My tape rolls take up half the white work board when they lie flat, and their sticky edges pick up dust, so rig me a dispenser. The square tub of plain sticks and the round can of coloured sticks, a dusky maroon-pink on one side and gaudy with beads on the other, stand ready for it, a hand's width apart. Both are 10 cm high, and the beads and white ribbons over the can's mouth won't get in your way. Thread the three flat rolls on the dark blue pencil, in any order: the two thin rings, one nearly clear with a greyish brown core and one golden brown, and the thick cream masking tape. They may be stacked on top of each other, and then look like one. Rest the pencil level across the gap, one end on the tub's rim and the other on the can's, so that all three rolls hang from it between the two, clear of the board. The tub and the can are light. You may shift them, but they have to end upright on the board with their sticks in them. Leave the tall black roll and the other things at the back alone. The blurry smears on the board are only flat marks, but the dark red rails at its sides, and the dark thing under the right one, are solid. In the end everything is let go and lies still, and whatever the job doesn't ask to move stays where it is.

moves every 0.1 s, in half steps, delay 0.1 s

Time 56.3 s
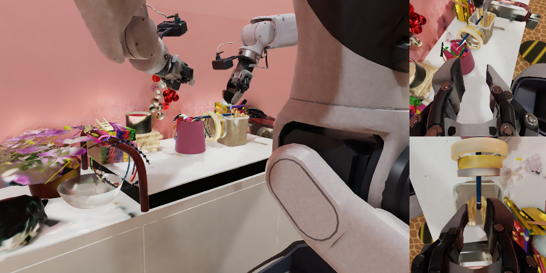C514 R522534512465591476446501584022e621466515 L489514457541537583590500456031e462435347

R525424525
R517442519
R510470510
R502486506
hold
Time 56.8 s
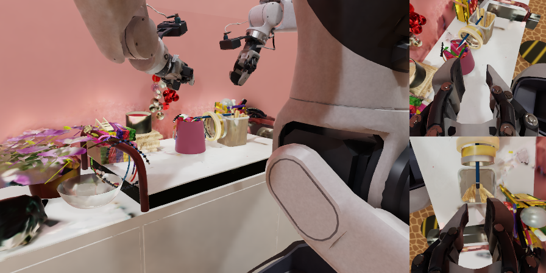C514 R527520516464590477446500584022e627460517 L489514457541537583590500456031e462435347

hold
hold
hold
hold
hold
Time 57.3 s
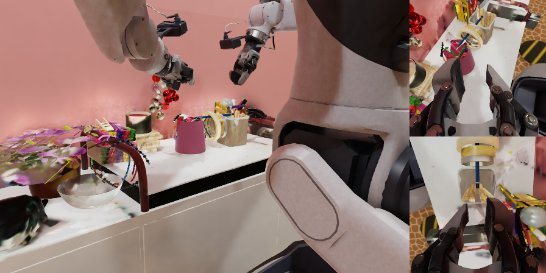C514 R527520516464590477445499584022e627459517 L489514457541537583590500456031e462435347

hold
hold
hold
hold
hold
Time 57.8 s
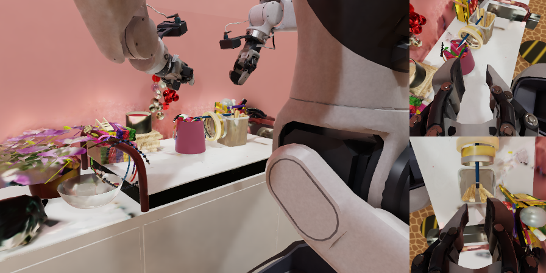C514 R527520516464590477445499584022e627459517 L489514457541537583590500456031e462435347

hold
hold
hold
hold
hold
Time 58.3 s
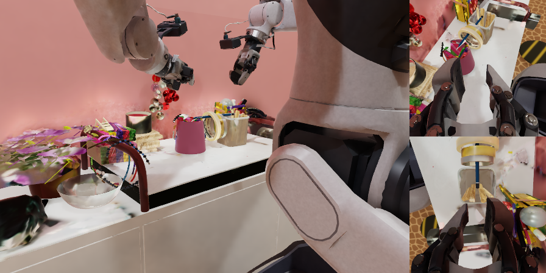C514 R527520516464590477445499584022e627459517 L489514457541537583590500456031e462435347

done
